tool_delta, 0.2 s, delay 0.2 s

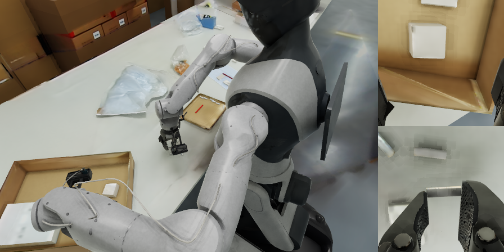R -97 821 612, -6 100 -3, -94 -7 -35, 23. L -308 707 267, -10 93 36, 96 0 27, 79. Camera 874, 0 74 67, 100 0 0

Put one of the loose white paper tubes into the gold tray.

R499503464499500500477 L500500500500500500501
